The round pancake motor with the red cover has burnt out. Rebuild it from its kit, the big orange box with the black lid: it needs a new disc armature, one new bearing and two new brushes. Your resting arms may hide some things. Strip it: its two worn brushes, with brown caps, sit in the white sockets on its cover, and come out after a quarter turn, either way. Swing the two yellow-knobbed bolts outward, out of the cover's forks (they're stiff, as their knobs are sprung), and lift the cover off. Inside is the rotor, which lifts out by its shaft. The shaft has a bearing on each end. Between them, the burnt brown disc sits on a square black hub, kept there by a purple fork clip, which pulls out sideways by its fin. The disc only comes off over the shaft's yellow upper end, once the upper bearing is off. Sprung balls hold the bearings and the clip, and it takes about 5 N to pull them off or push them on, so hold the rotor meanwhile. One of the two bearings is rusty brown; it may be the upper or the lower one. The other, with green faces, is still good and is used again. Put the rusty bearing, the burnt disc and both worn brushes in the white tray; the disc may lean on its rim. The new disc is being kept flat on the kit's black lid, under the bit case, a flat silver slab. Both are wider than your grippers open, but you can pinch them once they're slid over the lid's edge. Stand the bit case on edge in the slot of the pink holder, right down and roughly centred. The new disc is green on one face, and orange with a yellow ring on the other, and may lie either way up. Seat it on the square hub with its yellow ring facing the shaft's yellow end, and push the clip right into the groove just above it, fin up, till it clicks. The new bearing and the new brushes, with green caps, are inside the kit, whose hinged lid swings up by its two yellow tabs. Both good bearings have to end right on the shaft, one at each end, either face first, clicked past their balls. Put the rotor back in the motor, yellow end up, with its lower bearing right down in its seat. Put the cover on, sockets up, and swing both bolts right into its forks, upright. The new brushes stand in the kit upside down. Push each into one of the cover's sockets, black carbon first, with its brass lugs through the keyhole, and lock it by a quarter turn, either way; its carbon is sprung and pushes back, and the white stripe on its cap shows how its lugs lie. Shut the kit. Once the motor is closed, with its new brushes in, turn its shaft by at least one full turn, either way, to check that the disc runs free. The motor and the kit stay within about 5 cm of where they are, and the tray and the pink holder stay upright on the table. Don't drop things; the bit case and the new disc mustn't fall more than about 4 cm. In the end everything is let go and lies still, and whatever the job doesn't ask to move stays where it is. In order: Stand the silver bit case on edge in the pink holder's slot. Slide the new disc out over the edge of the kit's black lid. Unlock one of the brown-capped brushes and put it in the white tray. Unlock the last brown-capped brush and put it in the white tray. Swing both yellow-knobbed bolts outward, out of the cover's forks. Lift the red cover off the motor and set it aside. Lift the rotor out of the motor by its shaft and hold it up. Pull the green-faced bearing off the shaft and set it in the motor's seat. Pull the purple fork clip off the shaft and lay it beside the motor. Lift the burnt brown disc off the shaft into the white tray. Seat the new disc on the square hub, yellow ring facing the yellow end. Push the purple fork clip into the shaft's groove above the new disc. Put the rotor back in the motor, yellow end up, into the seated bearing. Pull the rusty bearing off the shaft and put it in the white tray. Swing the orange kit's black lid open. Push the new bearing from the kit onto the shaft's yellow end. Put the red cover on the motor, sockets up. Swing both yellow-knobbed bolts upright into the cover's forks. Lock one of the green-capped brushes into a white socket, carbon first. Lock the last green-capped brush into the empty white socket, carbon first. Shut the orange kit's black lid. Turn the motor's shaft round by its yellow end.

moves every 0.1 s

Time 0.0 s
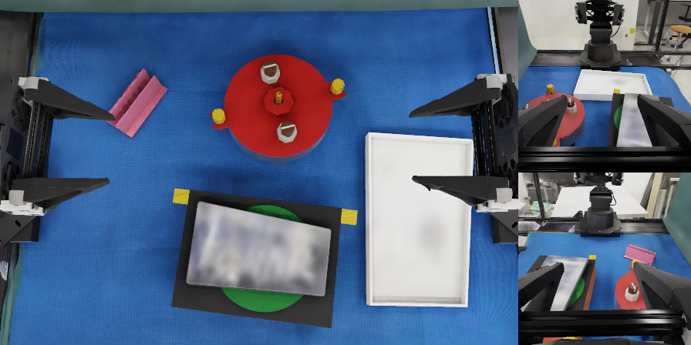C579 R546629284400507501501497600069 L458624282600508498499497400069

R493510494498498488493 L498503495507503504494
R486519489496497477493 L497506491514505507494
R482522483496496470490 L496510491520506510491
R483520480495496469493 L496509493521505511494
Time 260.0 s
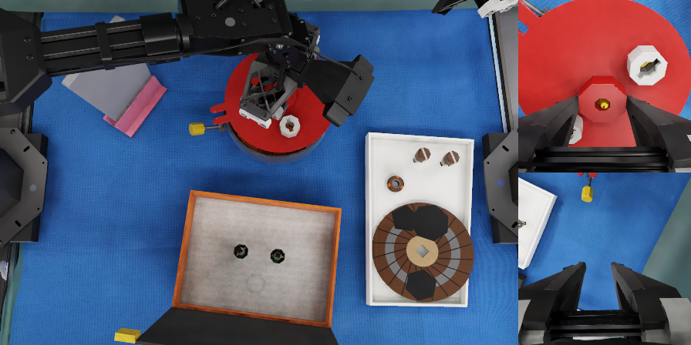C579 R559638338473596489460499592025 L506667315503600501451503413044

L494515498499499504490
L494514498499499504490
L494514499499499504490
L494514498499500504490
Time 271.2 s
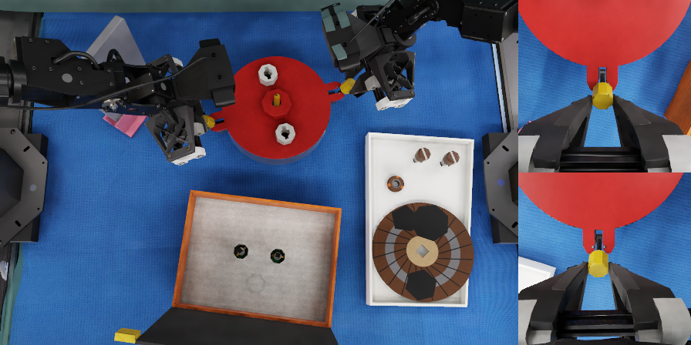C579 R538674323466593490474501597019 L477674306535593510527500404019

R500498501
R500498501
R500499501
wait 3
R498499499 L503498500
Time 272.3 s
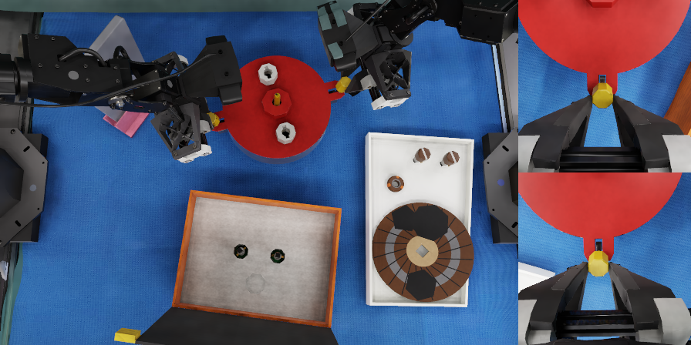C579 R535672323464593491474499597019 L480673307535593510527500404019

R491500497 L510496503
R493502497 L507497502
R493502497 L507498502
R492503496 L507499503
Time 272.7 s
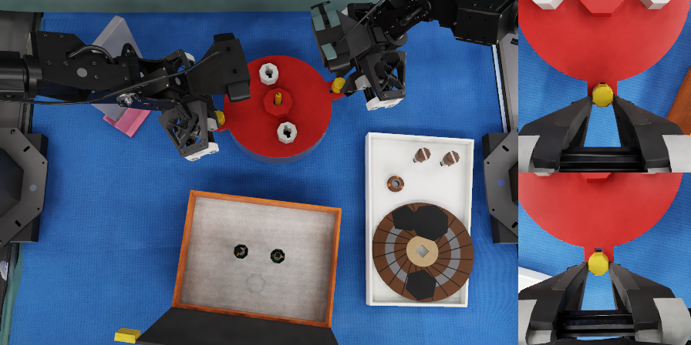C579 R533671323464593492474499597019 L482673307535593510527500404019

R493503497 L506499502
R494504497 L504501502
R495505497 L504501501
R495505497 L503501501
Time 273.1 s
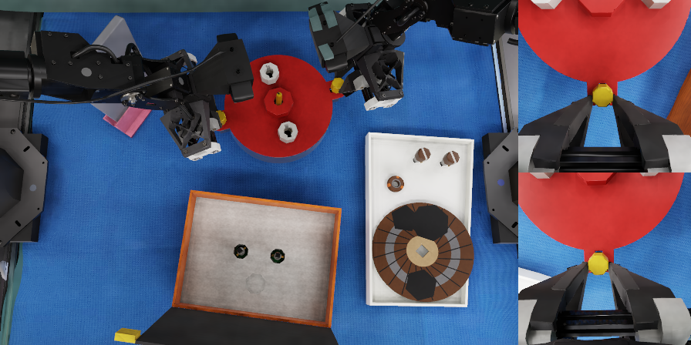C579 R533671323465593491474499597019 L482673307534594509528500404019

R495504496 L504500501
R495504497 L504500501
R495504496 L504500501
R495503497 L503500501
R495504496 L504500501
R495503497 L504500501
R495504496 L504500501
R495504496499500500520 L504500501500500499520
R495503497499500500520 L504500501500500499520
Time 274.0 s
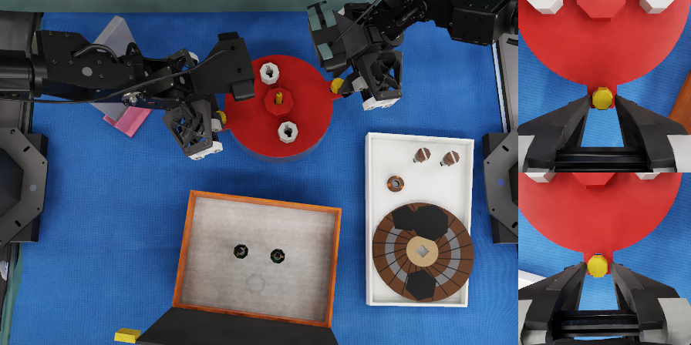C579 R532671323463593492474498597030 L484672308536593510528500404030

R497505497499500499514 L501501501500500500514
R503507498 L496505499
R504506499 L495504499
R503504499 L496504499
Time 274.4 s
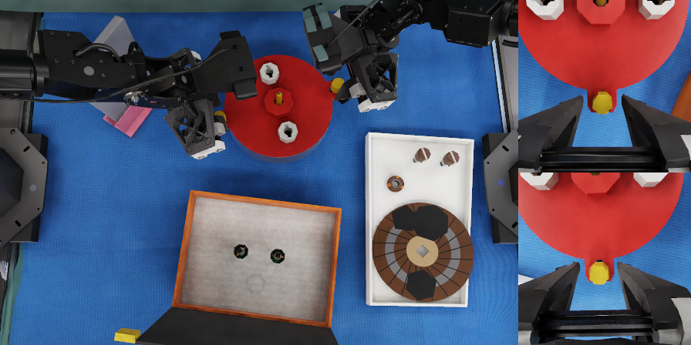C579 R531672322464593491474499597037 L484672308536593510528500404037

R504504499 L497503500
R506487501500500501500 L494486497
R509470501501501502500 L491470494499500499500
R504466491506507509500 L497469480497495501500
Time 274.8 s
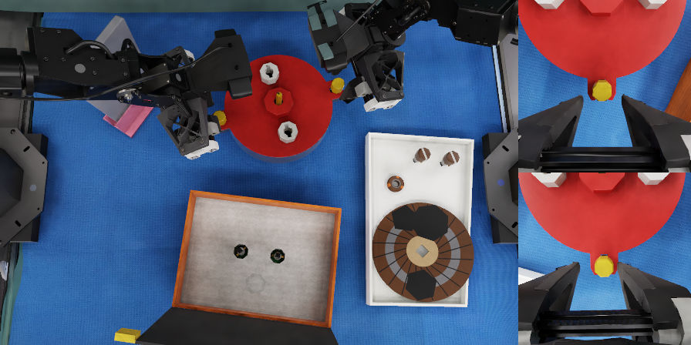C579 R533667321463592492476499597037 L481669307533594509530499404037

R497471482509512516500 L504478466495490505500
R491480470511513523500 L511491446493486510492
R487484464511512527500 L515498436492483512492
R488487467509510529500 L516503431493481513491
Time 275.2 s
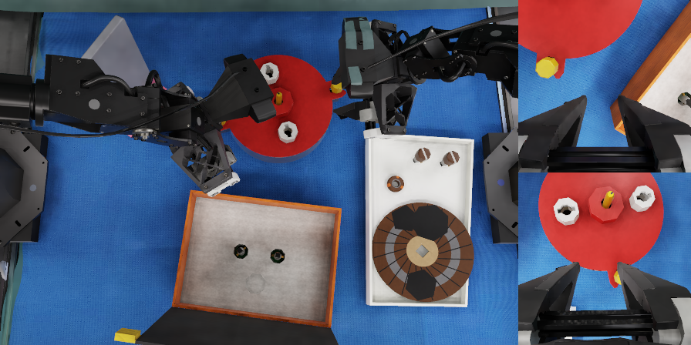C579 R529660311439579510496484599037 L485666289521598505550494414029

R489487472507508531500 L516503431494481513495
R491487479503505532500 L515503431494480512500
R494488482500503531500 L515502431495479512500
R496489483499497530500 L512508442496483509500
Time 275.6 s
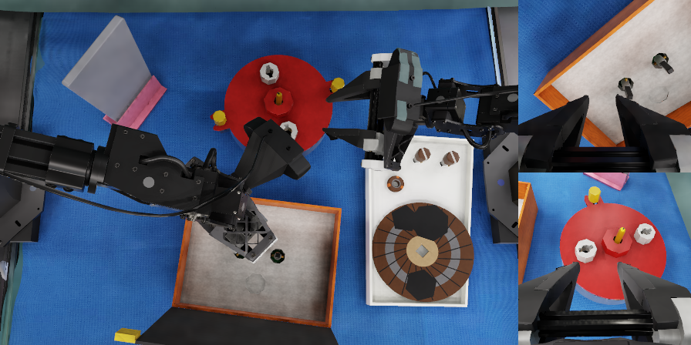C579 R526657303415550518511484598037 L490669265505600501572497431026

R498490484498494529500 L508514455497488507500
R500490485496492527500 L504518475498493504500
R502488487494492527500 L502519491500497502500
R504485491493491527500 L501510498
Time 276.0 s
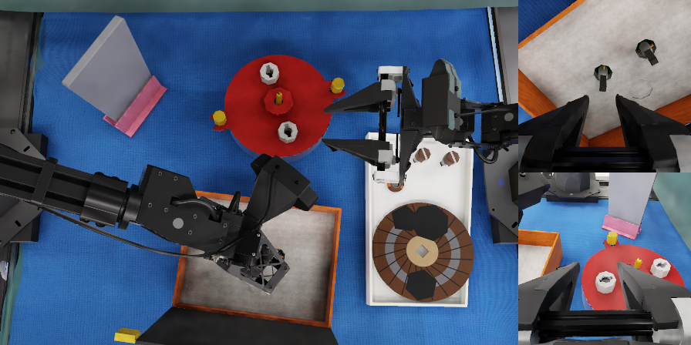C579 R524652298402519508507493600037 L492675256499600499578500437026

R506482492492491527500 L499504499
R506489495494494517500
R505497497497497507500 L498500500
R504503499 L498500500
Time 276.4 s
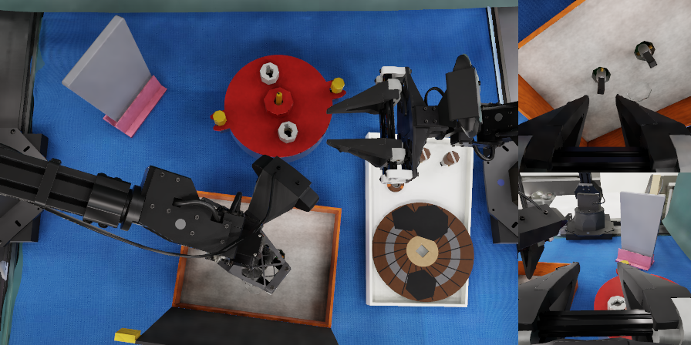C579 R524648296400499501501500600037 L492676256499600499578500437026

R504504500 L498499500
R504505500 L497500500
R504505500 L497500499
R503504501 L498499499
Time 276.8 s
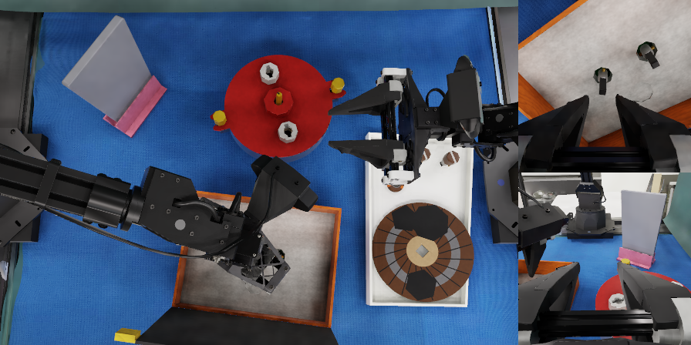C579 R525649296400500500500500600037 L492676256499600499578500437026

R501502501 L499498499
L500498500
L500498500
L500498500
L500498500
L500498500
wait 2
L501498500
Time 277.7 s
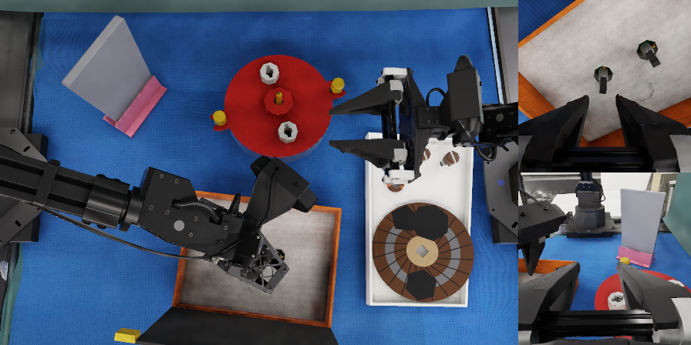C579 R525649296400500501501500600037 L492676256499600500578500437026

hold
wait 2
L501505500
L501511500500501499500
L500511500
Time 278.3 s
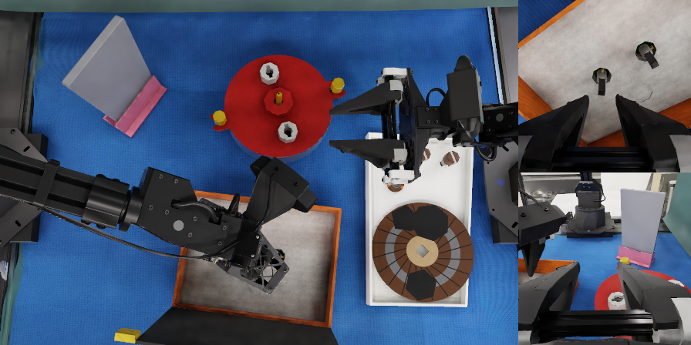C579 R525649296400500501501500600037 L492677256501600499578499437026

L498514500
L498515500500501502500
L498516500
L498514500
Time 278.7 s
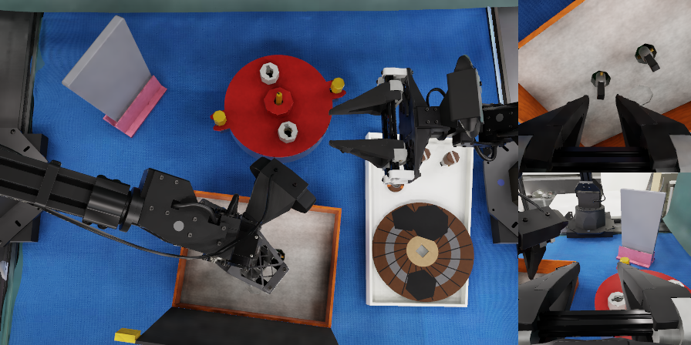C579 R525649296400500501501500600037 L492679256501600499578498437026

L498516500500502502500
L498517499500502502500
L497519500500502503500
L497519500500502503500
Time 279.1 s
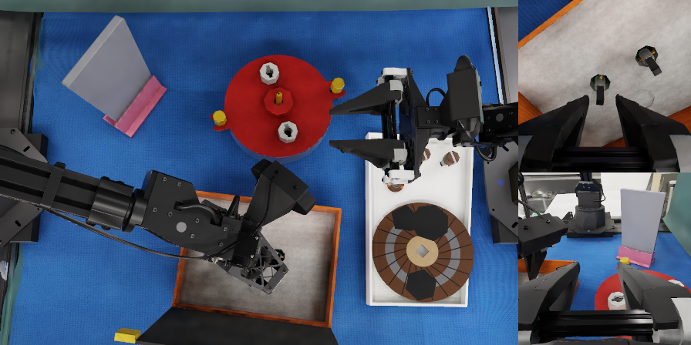C579 R525649296400500501501500600037 L492681256502600499577498436026

L497515500
L497513500
L497511500
L497511500
L497511501
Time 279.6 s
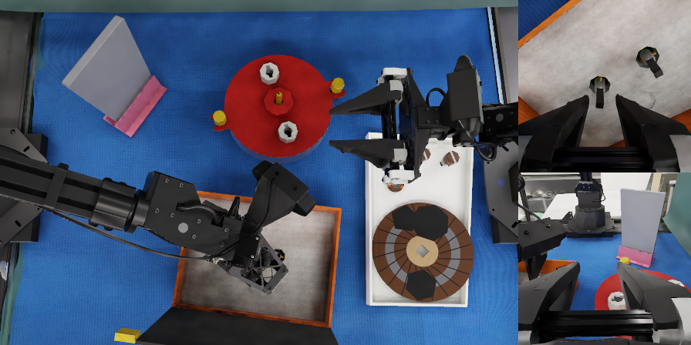C579 R525649296400500501501500600037 L492682256501600499577498436026

L497510500
L498507501
L498504501
L499502501
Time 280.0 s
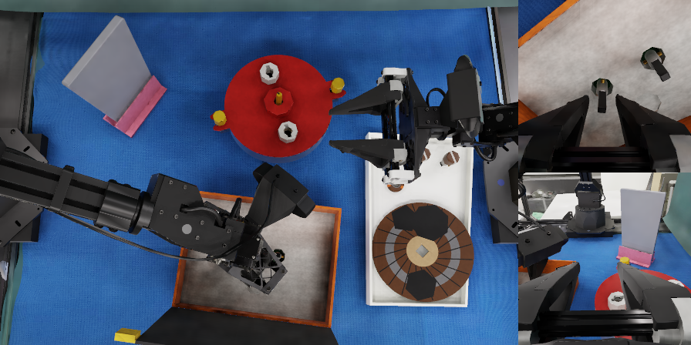C579 R525649296400500501501500600037 L492684256499600499576500435026

hold
hold
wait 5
L500500500500500500474
L500499499500500500474
